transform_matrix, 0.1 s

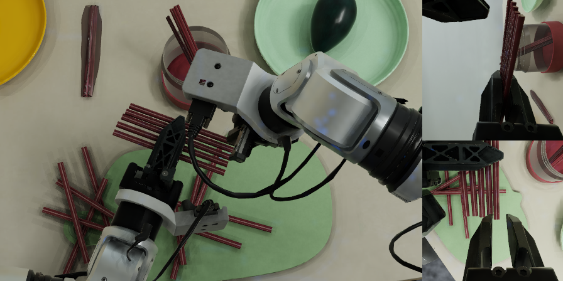R 307 -37 121, 13 38 -91, 94 -35 -1, 14. L 323 28 102, 93 -36 -1, 3 12 -99, 3. Camera 26 -20 833, 36 2 -93, 0 -100 -2
right matrix: 0.322 0.938 0.131 0.307 0.856 -0.348 0.384 -0.037 0.405 -0.012 -0.914 0.121; gripper: 0.014
left matrix: -0.354 0.032 0.935 0.323 -0.927 0.122 -0.355 0.028 -0.126 -0.992 -0.014 0.102; gripper: 0.003

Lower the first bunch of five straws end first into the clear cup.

right matrix: 0.252 0.944 0.214 0.300 0.859 -0.320 0.400 -0.062 0.446 0.083 -0.891 0.130; gripper: 0.019
left matrix: -0.355 0.031 0.934 0.324 -0.927 0.117 -0.356 0.028 -0.120 -0.993 -0.013 0.104; gripper: 0.000
